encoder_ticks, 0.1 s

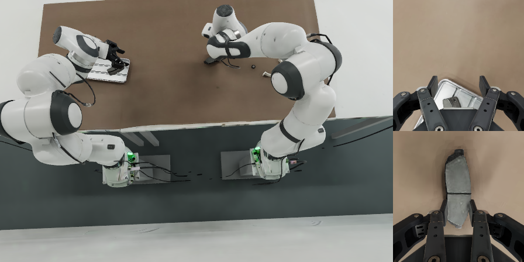R joints 7 15 18 -122 -6 137 -77, 510 -154 26, 0 1 -100, 95 30 0, 34. L joints -8 -10 5 -145 -46 137 108, 482 328 100, 19 -50 -85, -95 -30 -3, 71. Camera -177 -17 1162, 24 0 -97, -5 -100 -1
2132,2217,2256,656,1974,3609,1177,34,1958,1937,2104,401,1521,3607,3277,71

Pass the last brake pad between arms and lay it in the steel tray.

2142,2184,2265,692,1993,3537,1223,0,1934,1974,2071,459,1568,3574,3226,71
